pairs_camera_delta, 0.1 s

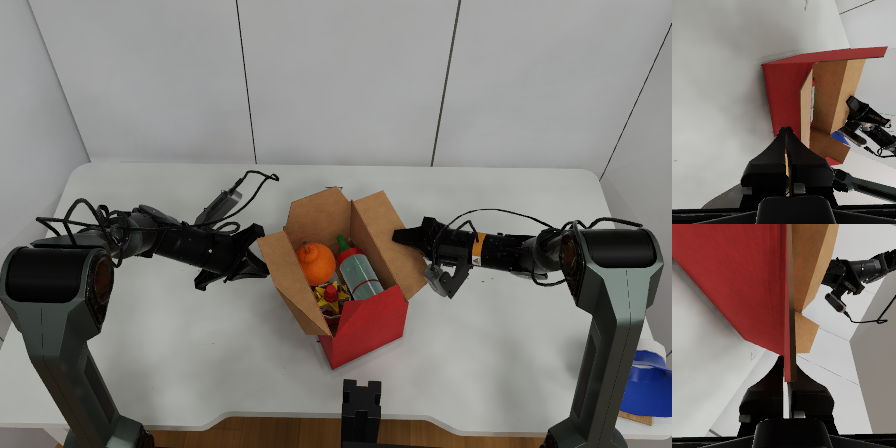R 115 25 1051, -88 -13 47, -37 -44 -82, 3. L -129 78 1024, 68 31 66, 69 -58 -44, 0. Camera 980, 0 -62 -79

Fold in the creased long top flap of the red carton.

R: position x=+0 y=+0 z=+0 rotation rx=+0.0 ry=+0.0 rz=+0.1 grip=-3 | L: position x=+15 y=-21 z=-15 rotation rx=+0.7 ry=+0.4 rz=+0.0
